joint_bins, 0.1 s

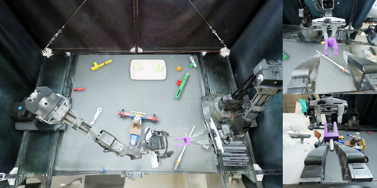R joints 85 -5 73 -105 88 159, -186 -241 194, -18 98 5, 98 18 0, 10. L joints -30 29 -11 83 38 -96, -203 -151 225, 17 -93 -31, -98 -18 1, 49. Camera -319 -5 974, 41 -2 -91, -2 -100 2

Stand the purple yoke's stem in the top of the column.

128 128 128 128 128 128 0 129 131 125 127 127 129 205
